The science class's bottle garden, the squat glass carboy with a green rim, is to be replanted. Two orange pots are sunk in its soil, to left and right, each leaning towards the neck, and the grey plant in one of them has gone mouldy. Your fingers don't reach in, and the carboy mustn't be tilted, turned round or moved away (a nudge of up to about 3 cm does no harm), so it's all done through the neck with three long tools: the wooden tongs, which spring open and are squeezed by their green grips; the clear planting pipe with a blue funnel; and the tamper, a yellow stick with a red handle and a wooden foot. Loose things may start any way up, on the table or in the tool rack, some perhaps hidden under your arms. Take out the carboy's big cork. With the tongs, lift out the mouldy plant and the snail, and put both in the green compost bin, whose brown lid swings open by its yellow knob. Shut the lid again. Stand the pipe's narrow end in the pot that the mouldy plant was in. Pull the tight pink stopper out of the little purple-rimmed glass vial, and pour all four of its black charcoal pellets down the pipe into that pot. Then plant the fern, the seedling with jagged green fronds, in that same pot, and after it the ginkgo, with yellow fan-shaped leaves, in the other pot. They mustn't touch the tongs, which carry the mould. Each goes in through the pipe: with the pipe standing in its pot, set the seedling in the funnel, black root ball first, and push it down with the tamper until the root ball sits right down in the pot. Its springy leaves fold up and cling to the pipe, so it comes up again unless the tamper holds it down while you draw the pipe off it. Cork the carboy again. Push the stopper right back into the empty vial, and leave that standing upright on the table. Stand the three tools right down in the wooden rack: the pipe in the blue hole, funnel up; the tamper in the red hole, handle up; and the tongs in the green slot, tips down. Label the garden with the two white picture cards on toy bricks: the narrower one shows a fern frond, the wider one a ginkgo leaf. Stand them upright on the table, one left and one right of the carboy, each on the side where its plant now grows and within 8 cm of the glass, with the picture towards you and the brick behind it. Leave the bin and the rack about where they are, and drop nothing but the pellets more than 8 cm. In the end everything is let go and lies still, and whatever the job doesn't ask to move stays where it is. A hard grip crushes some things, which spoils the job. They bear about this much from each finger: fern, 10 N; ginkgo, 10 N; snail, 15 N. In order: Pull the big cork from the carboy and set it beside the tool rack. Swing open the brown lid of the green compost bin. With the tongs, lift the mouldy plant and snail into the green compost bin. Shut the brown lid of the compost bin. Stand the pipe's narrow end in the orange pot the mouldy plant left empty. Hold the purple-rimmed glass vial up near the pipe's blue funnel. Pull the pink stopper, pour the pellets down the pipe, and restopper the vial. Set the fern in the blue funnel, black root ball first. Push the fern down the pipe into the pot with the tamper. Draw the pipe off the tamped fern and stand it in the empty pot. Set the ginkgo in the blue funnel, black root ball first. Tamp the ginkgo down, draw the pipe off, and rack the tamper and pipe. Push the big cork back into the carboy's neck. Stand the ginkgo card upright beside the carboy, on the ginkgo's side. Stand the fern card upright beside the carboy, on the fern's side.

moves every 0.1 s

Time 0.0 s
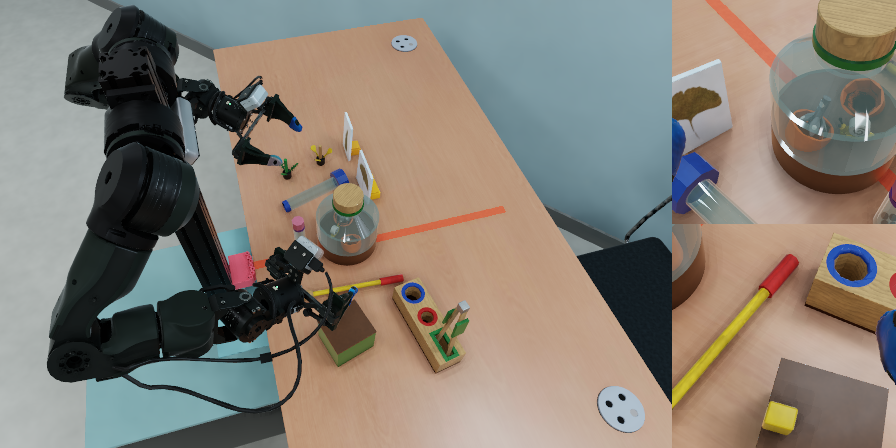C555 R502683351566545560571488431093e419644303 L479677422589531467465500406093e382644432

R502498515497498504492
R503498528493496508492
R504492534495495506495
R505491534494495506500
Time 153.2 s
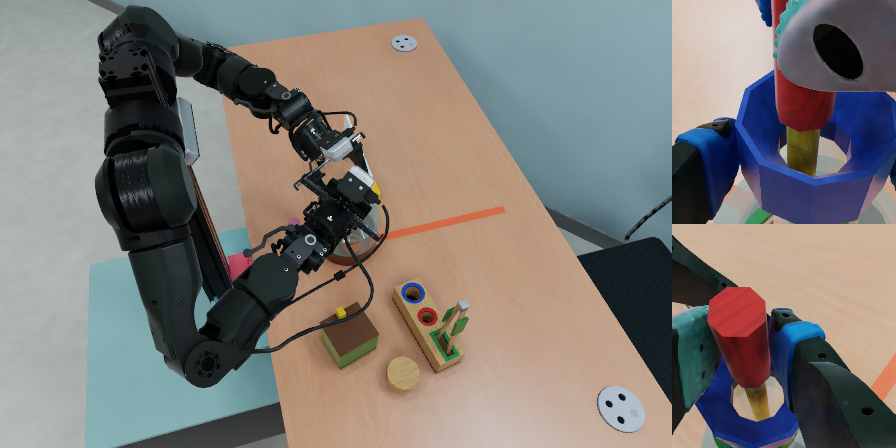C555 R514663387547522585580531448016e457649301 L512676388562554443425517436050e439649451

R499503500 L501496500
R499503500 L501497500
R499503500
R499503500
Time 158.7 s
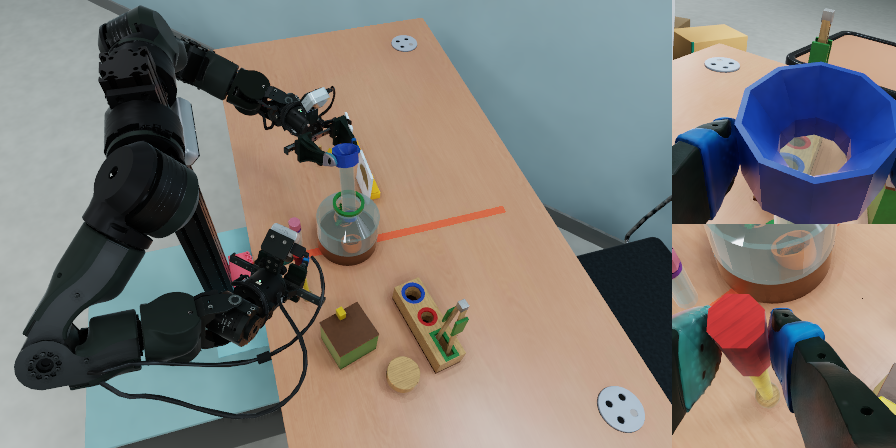C555 R487674354539548578589503454015e418634297 L507669406567491426426485435050e426649454

R507489502502500495490e511486487 L499506505495499500490e507497503
R505490503503499495490 L500508499
R506489504503499495490 L503508499
R506491502502500496490e511487489 L503511496
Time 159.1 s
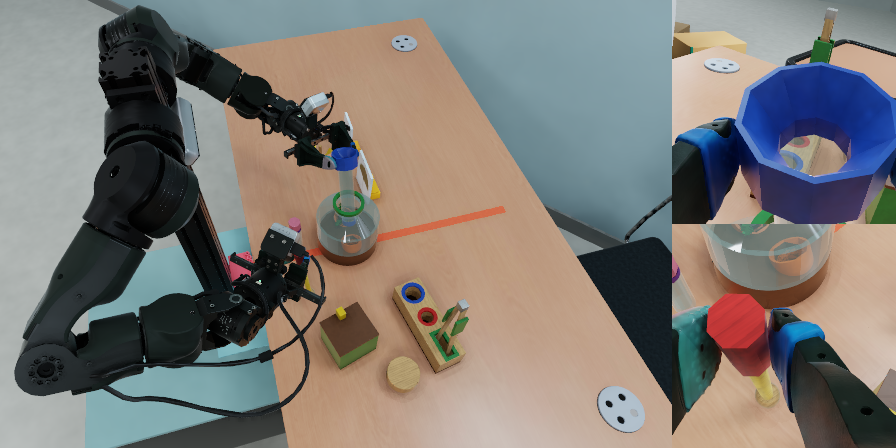C555 R488673355540546579589501454015e420631294 L507673406567489426426482435050e428649454

R505494501501500497490e515482486 L502511495
R499498501 L501509496e510500498
R499498501 L501507497e510498500
R501498501 L501506497
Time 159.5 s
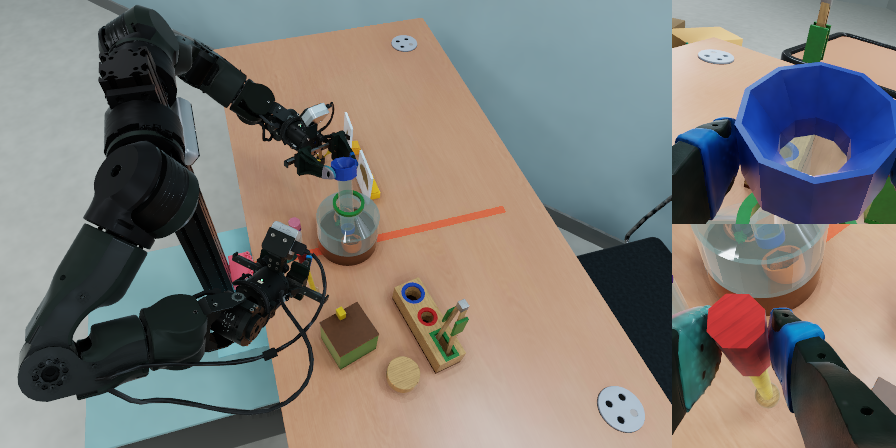C555 R488672355540546579589500455015e423628292 L506677405566490426425482436050e430650453

Re511488491 L502506498
Re511487491 L502505497
R498501500 L502505497
L502502499
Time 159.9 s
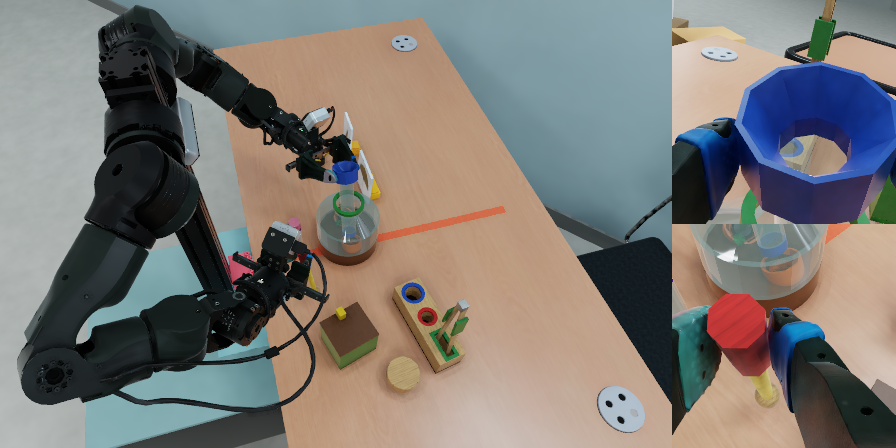C555 R489671355540546579589500455015e425626290 L507679404567489426426482435050e431651452

Le505498501
L501498500
hold
L501498501
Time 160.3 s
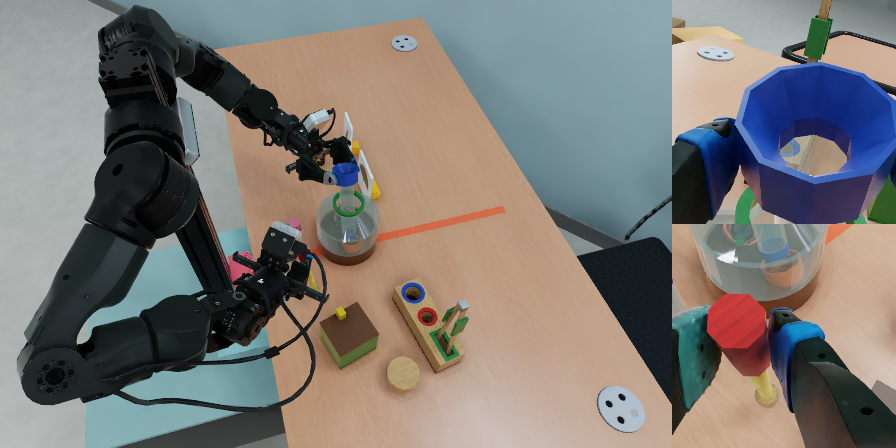C555 R489671355540545580589500455015e425625290 L507680403566489426425482436050e432651452

L501498501
hold
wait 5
L499504500498500499490
L499509500497500499490
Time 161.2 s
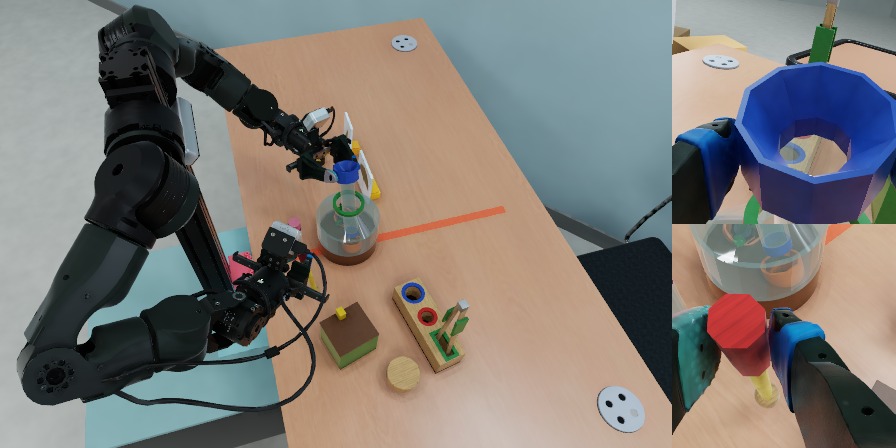C555 R489671355540545580589500455016e426625290 L508679405567486427426483435050e433651451

L499510498
L499509495
L499508495
L499508494
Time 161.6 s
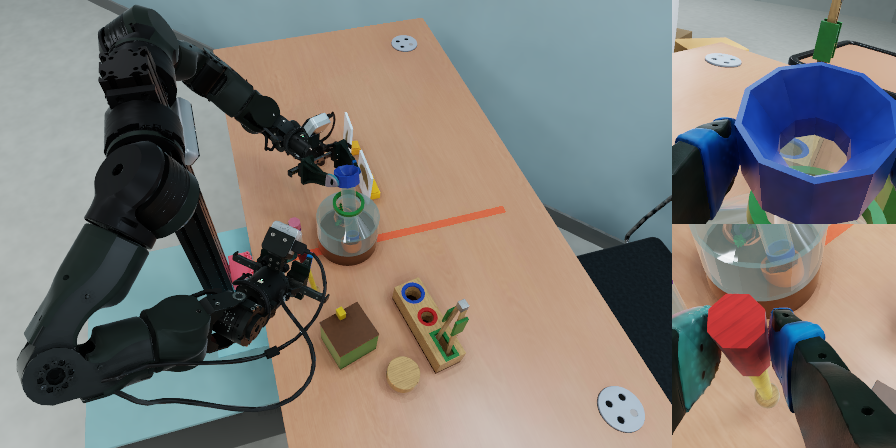C555 R489671355540545580589500455016e426625290 L508682404567486428426482435050e434653449

L499508495
L499508495
L499509494
L499506495
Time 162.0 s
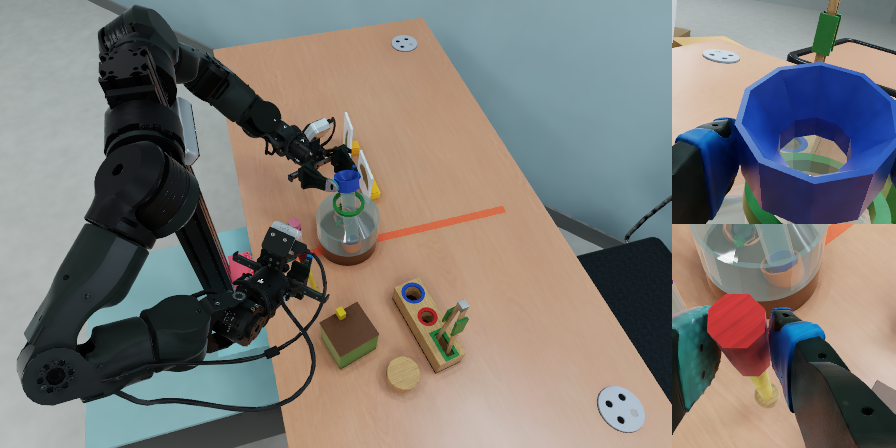C555 R489671355540545580589500455016e426625290 L508685403567486428426482435050e435654448

L499503497
L499502498
L499502498
L499502498
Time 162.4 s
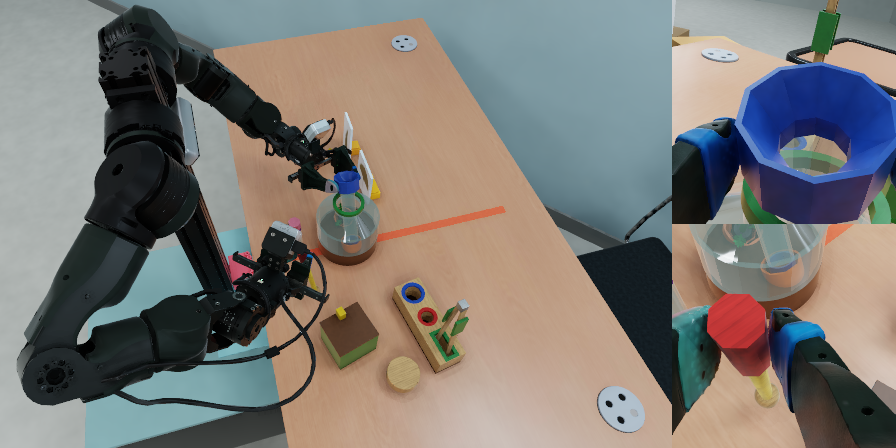C555 R489671355540545580589500455016e426625290 L508685403567486427426481435050e436654447

L499502497
L499502498
L499501498
L499501498
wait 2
L500500499500500500520
L500500499500500500520
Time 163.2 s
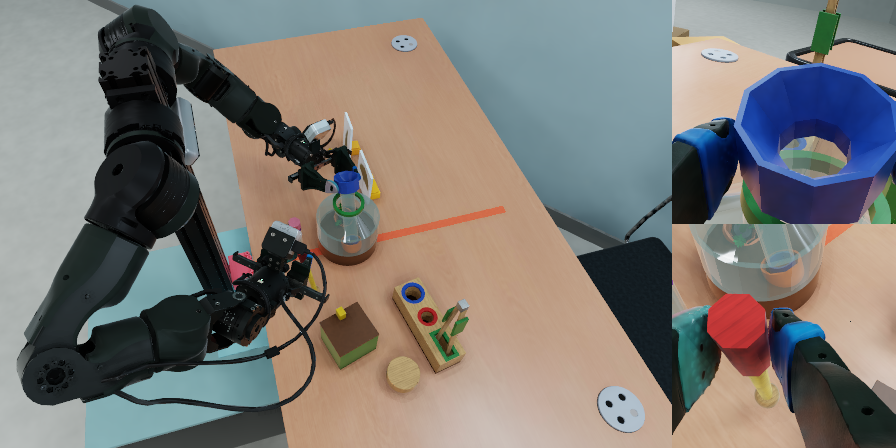C555 R489671355540545580589500455016e426625290 L508685402567486427426481435059e436654447

L500500499500500500517
hold
hold
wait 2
L490502512
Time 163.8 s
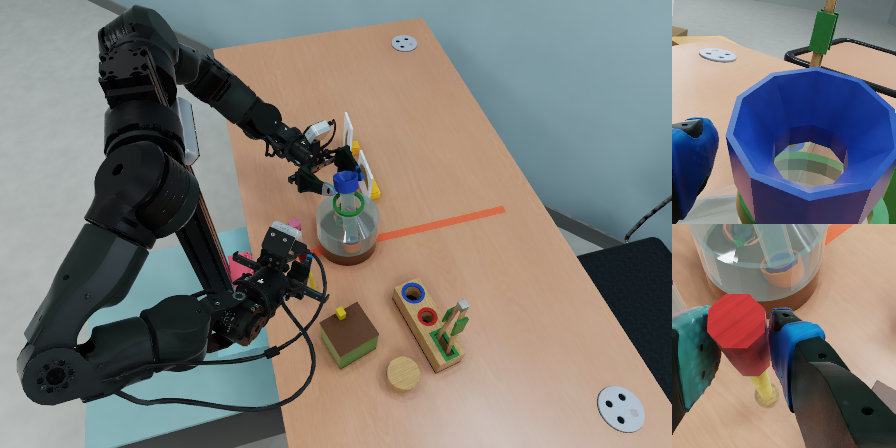C555 R489671355540545580589500455016e426625290 L508685403567485427426481436069e435654447

L481505523
L475509530
L483508518
L488510521505496505500
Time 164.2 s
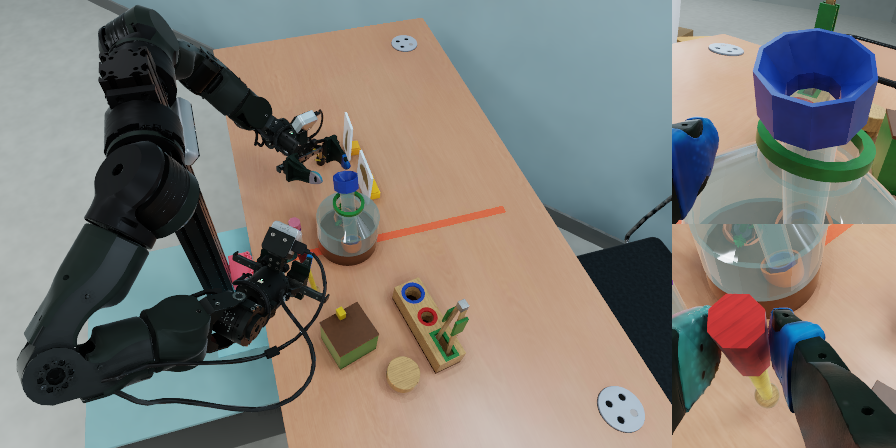C555 R489671355540545580589500455016e426625290 L501687411568485428426482435069e432652450

L488511527507493508500
L488510527506493507500
L490509526507492506464
L490511528508491508464
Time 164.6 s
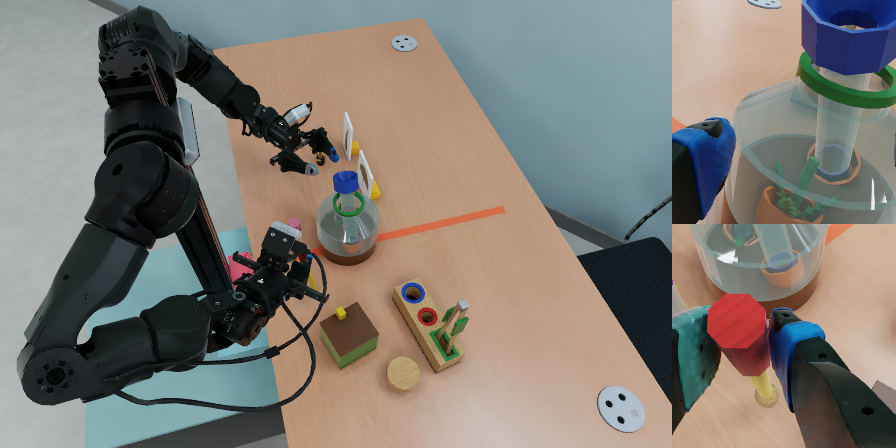C555 R489671355540545580589500455016e426625290 L497691420574499433434482427056e426648455

L491510527507492508476
L491509527508492507494
L490510529509491508500
L491510527507492508500
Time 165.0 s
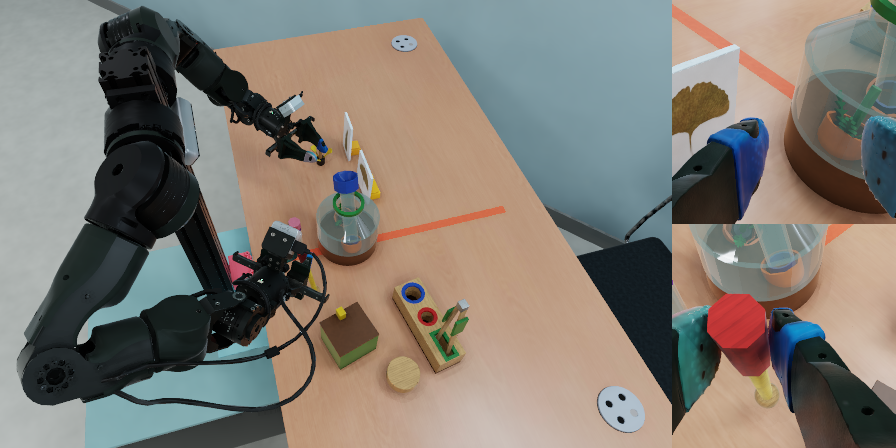C555 R489671355540545580589500455016e426625290 L493696434582517445447485417033e420642459

L491510526507492507500
L490511529508491508500
L490510527508492508500
L492509527508492507500
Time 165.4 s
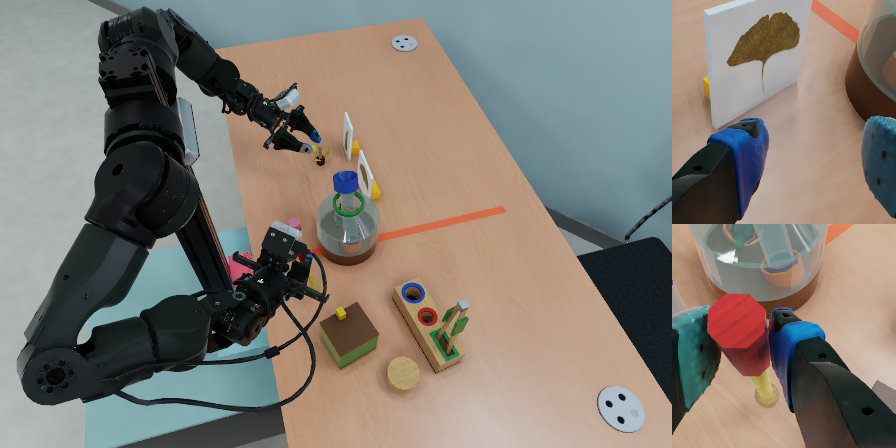C555 R489671355540545580589500455016e426625290 L489700444585531457458490410033e417638461

L492509526507492507500
L491509526507492507500
L495505515504496504500
L496505511503497504500
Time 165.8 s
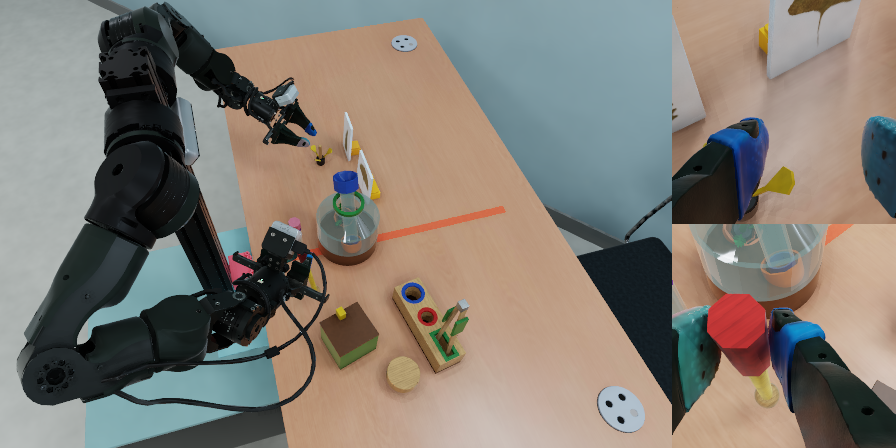C555 R489671355540545580589500455016e426625290 L487703452585541466466494406033e415636462

L496505513504496504500
L495504515504495503500
L496503512503496503500
L496504509502497503500
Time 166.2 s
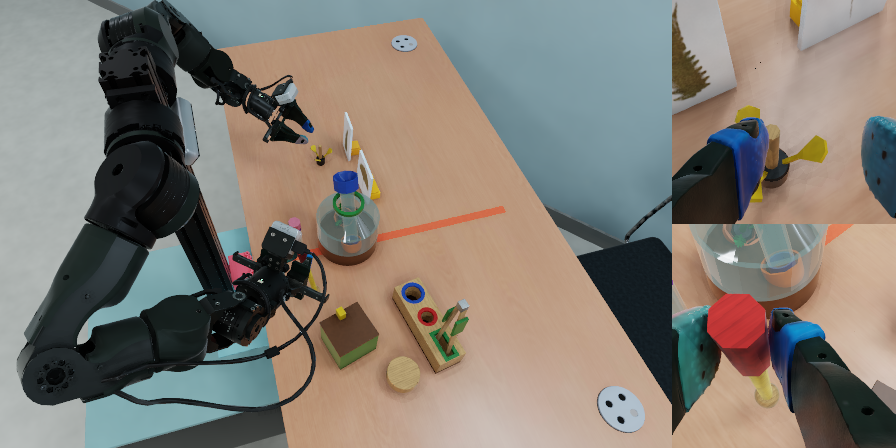C555 R489671355540545580589500455016e426625290 L485704457584546473471497404033e415635463

L497502508502498502500
L497503508502498502500
L497503509503497502500
L497503509502497502500
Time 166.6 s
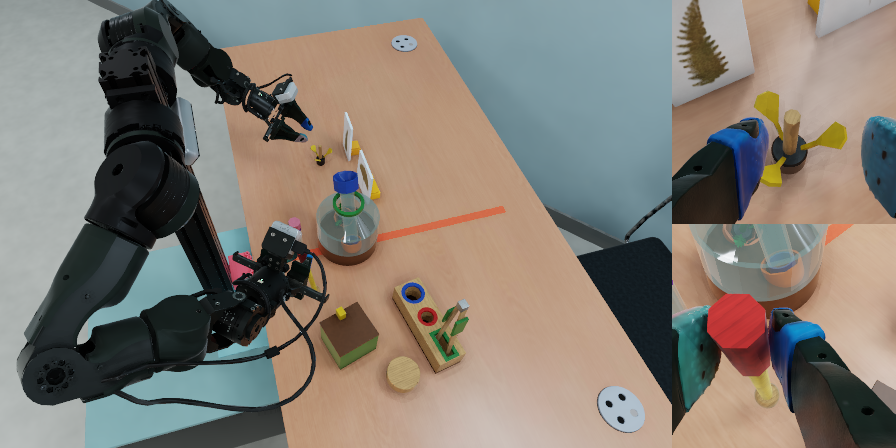C555 R489671355540545580589500455016e426625290 L485705459584549476473499404033e415634463

L498502506
L499501503
L499500502
L499500502
L499500502
L499501502
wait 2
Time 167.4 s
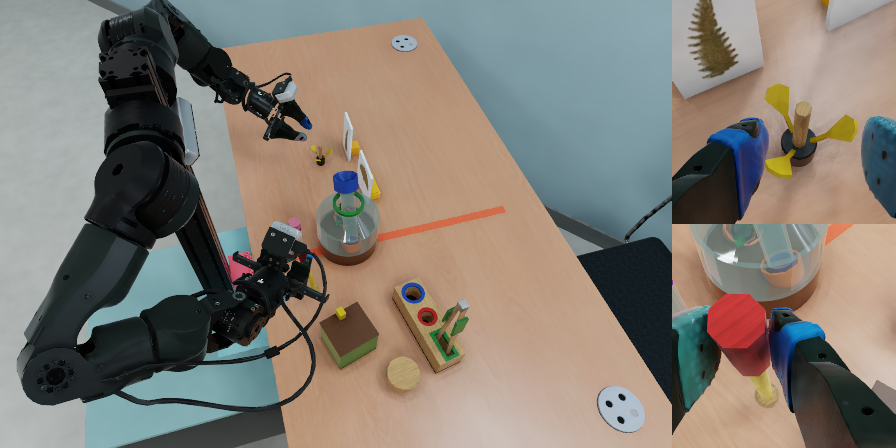C555 R489671355540545580589500455016e426625290 L484705460584549478474499403033e414634463

hold
hold
L506508499500500500488
L512515497500500500488
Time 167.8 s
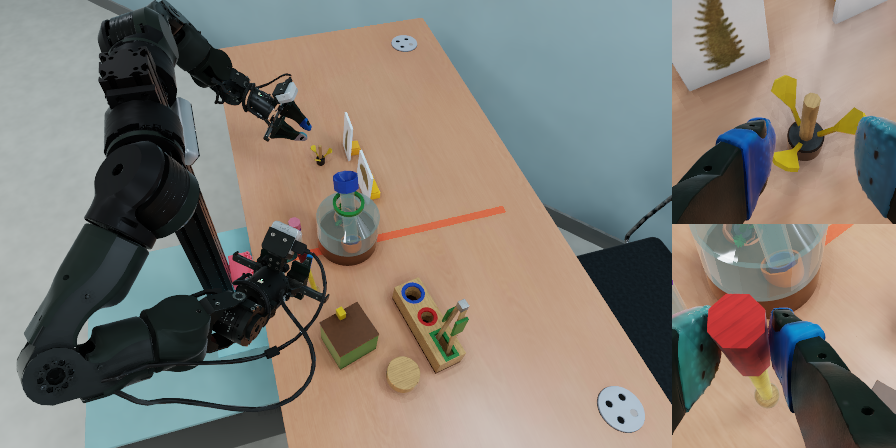C555 R489671355540545580589500455016e426625290 L485708461584550479476499403025e415636462

L515518494500500500493
L513514496
L510511498
L507506499
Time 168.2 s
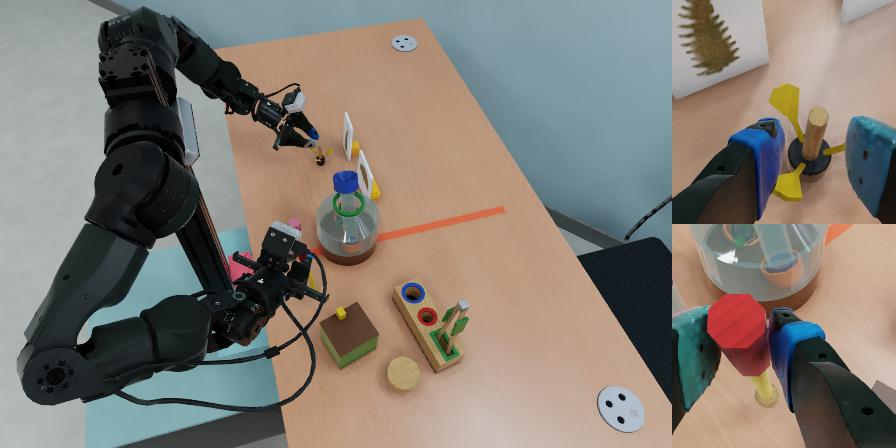C555 R489671355540545580589500455016e426625290 L489713460584550479476500403021e418641460

L506505498
L506506498
L507507496
L506506496
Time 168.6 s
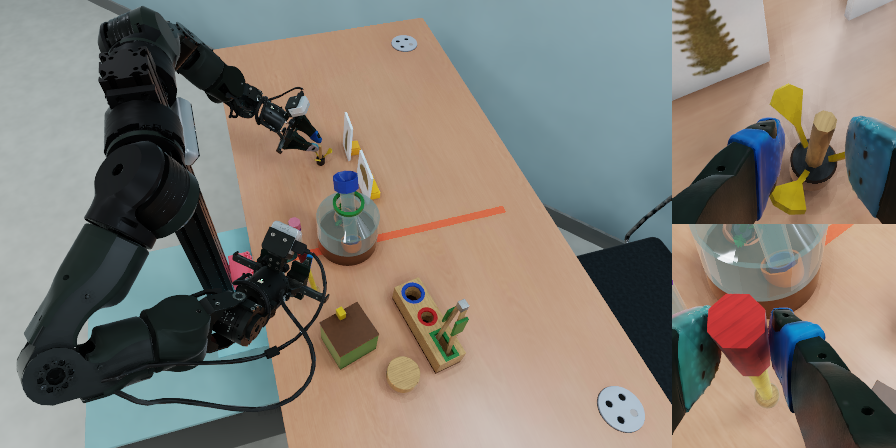C555 R489671355540545580589500455016e426625290 L491715459584550480477500403021e421644458

L506505497
L506505497
L506503497
L504501497499501500487
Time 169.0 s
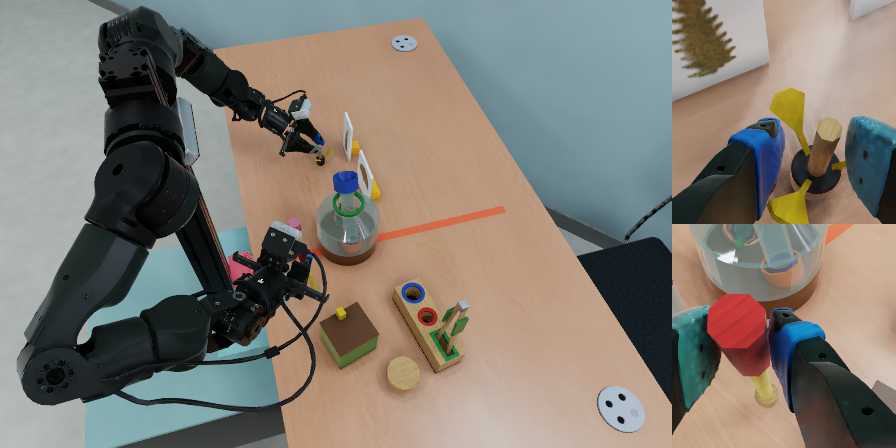C555 R489671355540545580589500455016e426625290 L492717459584550480477500403018e422646457

L502500498500501499487
L502500498500501499493
L501500497
L501500497
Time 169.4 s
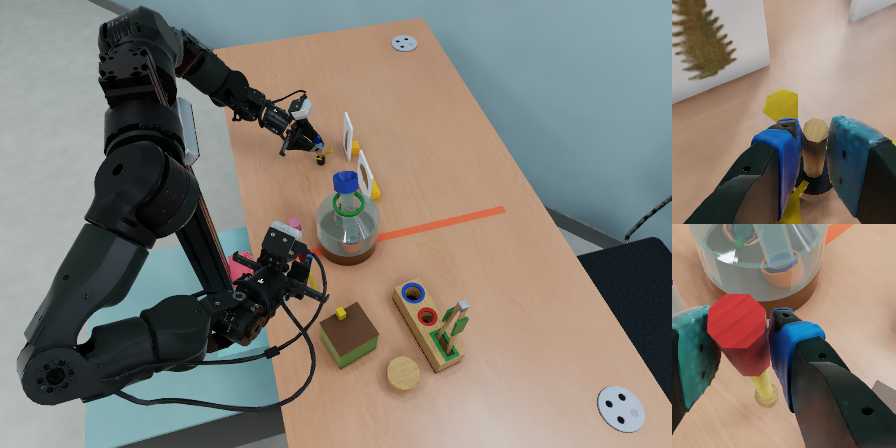C555 R489671355540545580589500455016e426625290 L492717459584550479476500403008e423646457

L501500497
L501500498
hold
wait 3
L501484498
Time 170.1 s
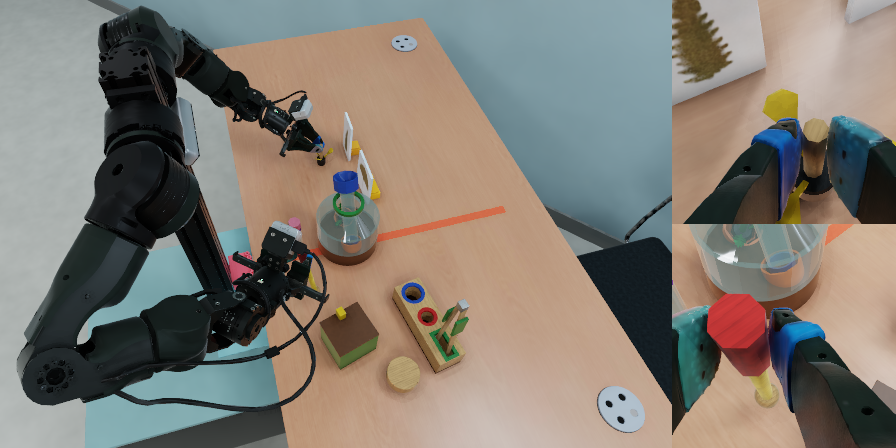C555 R489671355540545580589500455016e426625290 L493717458584550478475500403008e422645457

L501469497499501500500
L504458487496502498500
L506459476494504497500
L509457464492506496500
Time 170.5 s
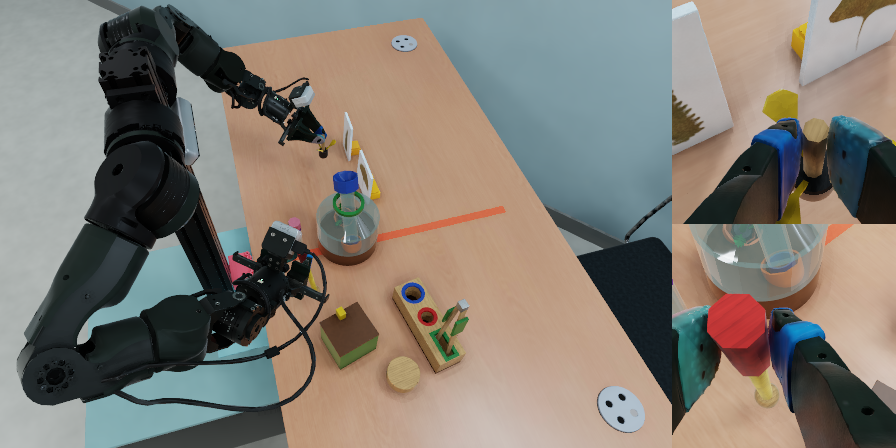C555 R489671355540545580589500455016e426625290 L495702451584547472471495405008e418636462

L510455463491506496500
L511453464491506496500
L511453463492506496500
L512451463492506495500
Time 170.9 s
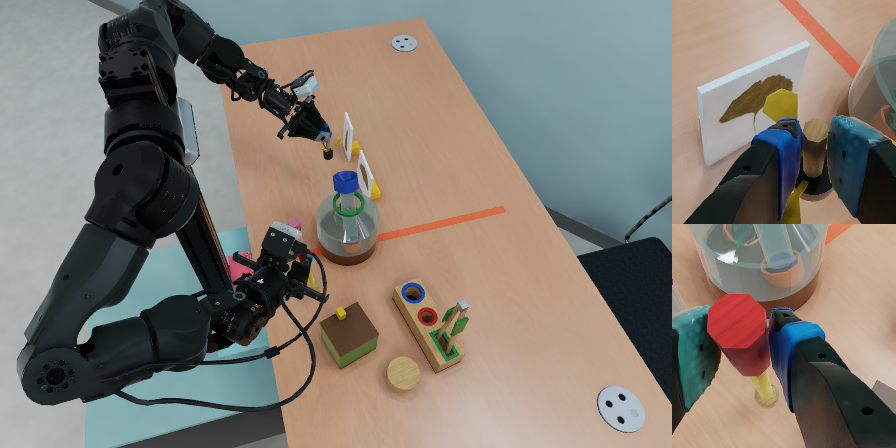C555 R489671355540545580589500455016e426625290 L498686436582540460463485409008e416631465

L512451462491506494500
L513455460491507494500
L513458458490507495500
L511469465492506496500e504513496
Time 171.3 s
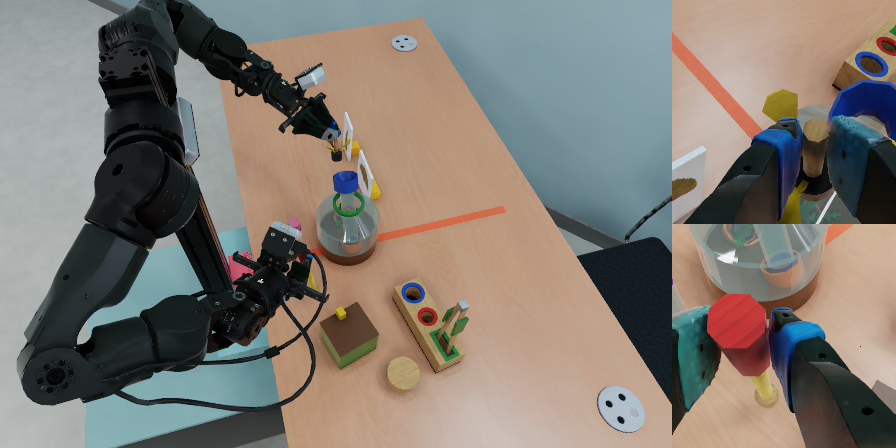C555 R489671355540545580589500455016e426625290 L503670421580529448453476415008e417630465

L508480474494504496500e503514495
L505489484496502498500
L502494487497502499500
L503494490497501499500
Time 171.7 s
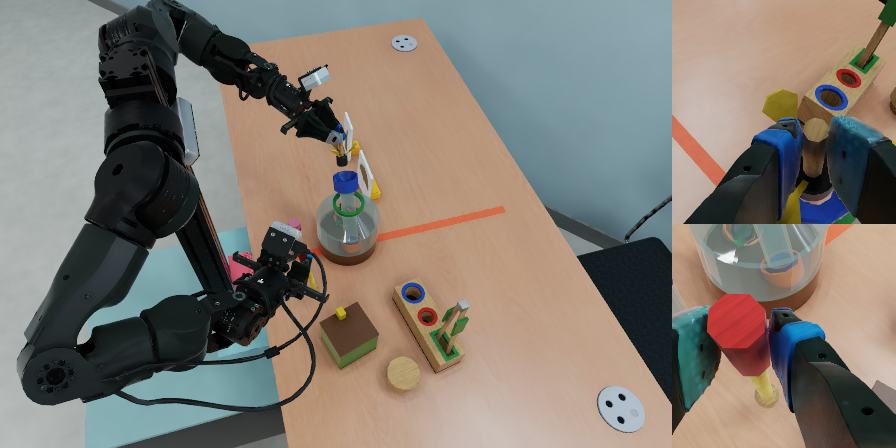C555 R489671355540545580589500455016e426625290 L505666414579524443450473418008e418634464

L502496494
L502497495499501499500
L502499495
L502502496
